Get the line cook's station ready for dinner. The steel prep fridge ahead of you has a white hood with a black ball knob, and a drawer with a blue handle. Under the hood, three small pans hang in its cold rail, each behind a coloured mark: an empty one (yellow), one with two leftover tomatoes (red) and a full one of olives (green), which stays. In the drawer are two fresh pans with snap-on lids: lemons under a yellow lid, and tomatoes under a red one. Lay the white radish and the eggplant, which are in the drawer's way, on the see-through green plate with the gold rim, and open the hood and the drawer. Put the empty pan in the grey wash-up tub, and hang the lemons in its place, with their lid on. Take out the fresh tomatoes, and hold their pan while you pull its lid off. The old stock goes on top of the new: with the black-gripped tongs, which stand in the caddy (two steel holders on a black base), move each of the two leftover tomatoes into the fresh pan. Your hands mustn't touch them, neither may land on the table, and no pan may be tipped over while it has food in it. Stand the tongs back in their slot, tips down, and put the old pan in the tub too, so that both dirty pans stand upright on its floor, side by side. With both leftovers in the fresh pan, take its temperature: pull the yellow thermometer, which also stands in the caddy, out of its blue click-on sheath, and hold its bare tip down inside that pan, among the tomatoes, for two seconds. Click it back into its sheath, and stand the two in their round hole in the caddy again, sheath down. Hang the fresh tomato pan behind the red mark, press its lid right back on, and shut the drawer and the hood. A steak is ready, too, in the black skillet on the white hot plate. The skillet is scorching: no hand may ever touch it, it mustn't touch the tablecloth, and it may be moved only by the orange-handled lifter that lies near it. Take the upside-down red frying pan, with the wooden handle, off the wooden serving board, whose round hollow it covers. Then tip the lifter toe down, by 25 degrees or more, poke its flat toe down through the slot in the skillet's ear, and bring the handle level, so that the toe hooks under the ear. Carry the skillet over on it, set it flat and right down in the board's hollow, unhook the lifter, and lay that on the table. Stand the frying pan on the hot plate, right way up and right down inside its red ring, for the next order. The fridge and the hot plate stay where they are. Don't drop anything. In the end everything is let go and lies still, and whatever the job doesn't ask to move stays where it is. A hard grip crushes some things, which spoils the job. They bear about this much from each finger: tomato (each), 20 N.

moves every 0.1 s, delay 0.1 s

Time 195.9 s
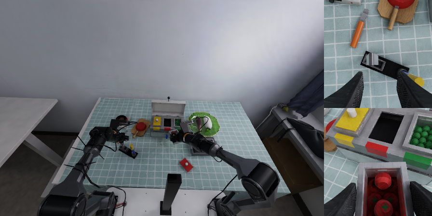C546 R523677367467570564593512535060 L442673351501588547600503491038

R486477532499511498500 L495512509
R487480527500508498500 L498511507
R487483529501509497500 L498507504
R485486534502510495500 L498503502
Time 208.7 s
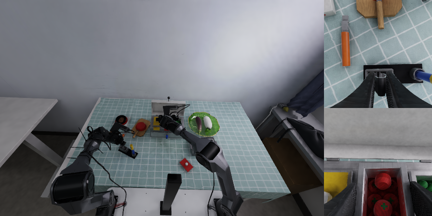C546 R513680400510570571599489497060 L441688356520588543588503452013

R498510501499501501500
R501508501501501503500
R502506500502501504500
R502506499503500506500
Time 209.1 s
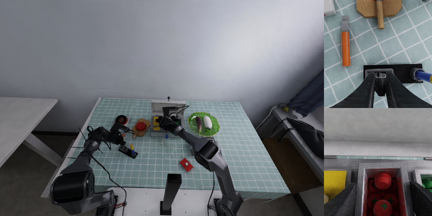C546 R513686400510570571599488497060 L441688356520588543588503452013

R502502499504500507500
R502499499504500508500
R502496500503501506500
R502497500502501504500
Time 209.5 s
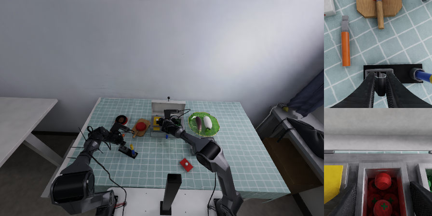C546 R513688400506568573600495497060 L441688356520588543588503452013

R501499500
R501501500
R501503500
R502502500
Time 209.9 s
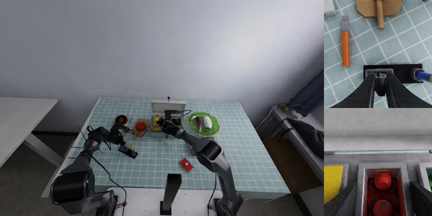C546 R513688400505567574600496497060 L441688356520588543588503452013

R502502500
R501502499
R501501499
R502502499
R501502499
R501501500
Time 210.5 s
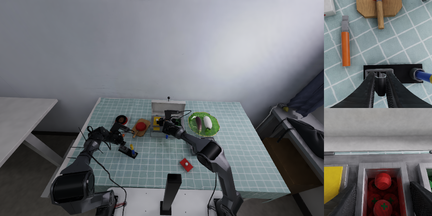C546 R513688400505567574600496497060 L441688356520588543588503452013

R501501500
R501501500
R501501500
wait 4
R501501500500501500514 L500500499500500500528
R501501500500501500510 L500500499500500500528
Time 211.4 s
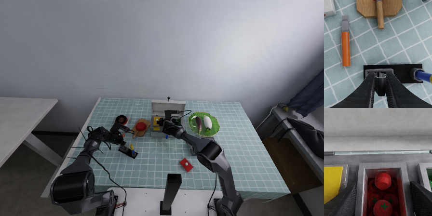C546 R513688400505567574600496497064 L441688356520588543588503452021

R501501500500500500505 L500500499500500500519
L500498501
L501497501
L501497501
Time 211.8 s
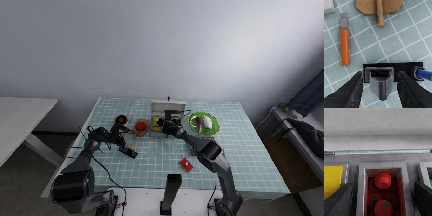C546 R513688400505567574600497497070 L441688356520589541588503452040

L500497501
R500485494 L497483495
R499470489 L494469488
R507470477499496499494 L500469499500499500500
R514476468499493499494 L507478513
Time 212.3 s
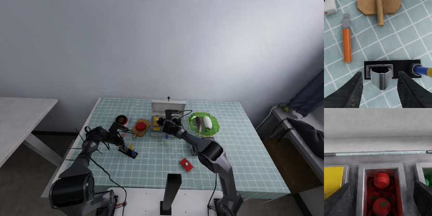C546 R515683398505567574600497496067 L440682353520589541588502452040

R516486464499490498487 L511487522499498501500
R515495463499489499487 L513494526
R514499462499487499487 L513497527498499501500
R513499464500487499487 L511499526498499501500
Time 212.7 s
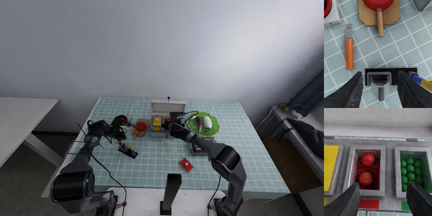C546 R521681384498570572600497506049 L443679361519589540588503453040

R513501465500487498487 L511503526498498501500
R515505466501487498492 L511508525498498501500
R515507467501487498500 L511510524
R516510468500488498500 L509515522499498501500
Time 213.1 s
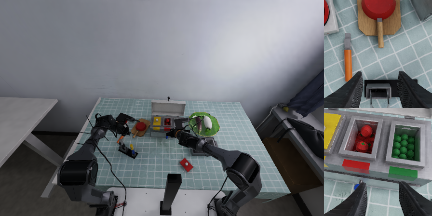C546 R526683372489571570598496519036 L447682368517591537589502454040

R516512468500488499500 L509518521500498501500
R515513470500488499500 L508519520500498502500
R515514469501488499500 L508521518
R515514468501488498500 L508522516501498501500
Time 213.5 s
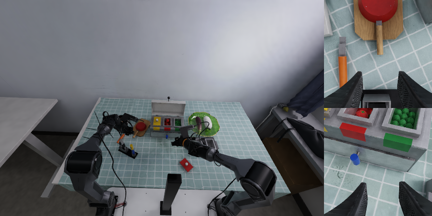C546 R531688360481572567595496531036 L450690372516593534589501455040

R515514469500489499500 L508522514501498501500
R516514469500489499500 L508525511500498501500
R516515468499489499500 L508528510500498502500
R515515469499489499500 L507528509
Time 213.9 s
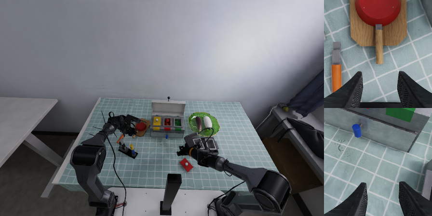C546 R537694348474573563591496542036 L452698375514593533590502457040

R515516468499489499500 L505522508
R516516467499488499500 L504516508
R515516468499488499500 L503512508
R514514471500488499500 L503507507
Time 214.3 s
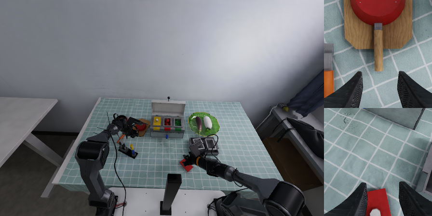C546 R543700337468575558586498551036 L453704377513594533590503457040

R511511475500490499500 L503504505
R509509479501491499500 L503501503
R507507483501492499500 L503501503
R506506487501493499500 L503501503
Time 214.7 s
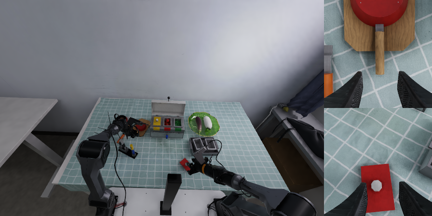C546 R547704329463575554581498558036 L453705377512594533590503457040

R504504489501494499500 L503500503
R502503492501496500500 L503500502
R500503497 L502500501
R497504501499498500500
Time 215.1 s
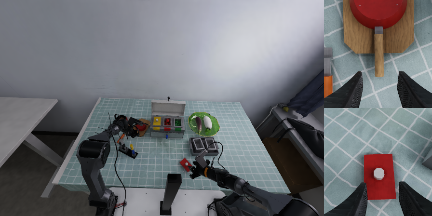C546 R548705326461575553578497562036 L454705378513593534590504457040

R496506504
R495507505498500501500
R496506505
R496503504
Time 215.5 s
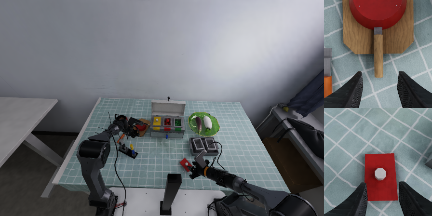C546 R547707326460576552578499562036 L454705378513593534590504457040

R497501503
R498500502
R498500501
R498501501
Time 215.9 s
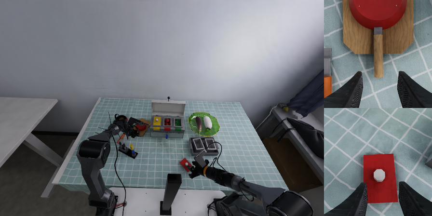C546 R547707327461576552579499562036 L454705378513593534590504457040

R497500501
R498500501
R498499501
R498499501
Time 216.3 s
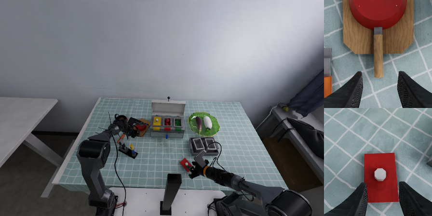C546 R547707327460576551578499562036 L454705378513593534590504457040

R498499501
hold
hold
hold
hold
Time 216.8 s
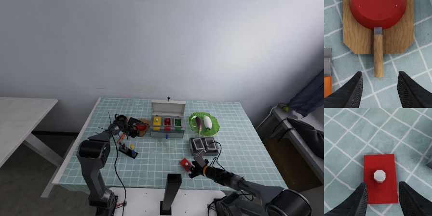C546 R547707327460576552578499562036 L454705378513593534590504457040

R496503502 L501510504499500500500
R493506504 L502518507
R491507505501499499500 L502521509
R492508507 L502515509500500500500
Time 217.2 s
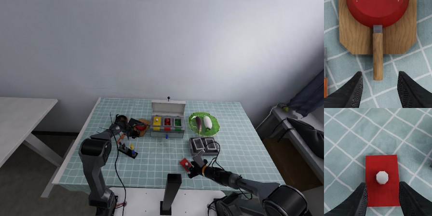C546 R545709328460576551578499563036 L454711378512594532591502458040

R494508508 L501509508
R495508508 L501504508
R495507507 L501502508
R496504505 L501500507
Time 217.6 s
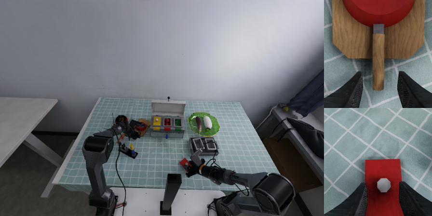C546 R543712330461577551578498563036 L455714379512594531591502459040

R496504504 L501500506
R496505504 L501500506
R497505504501500500500 L501500506
R497503504 L501499505
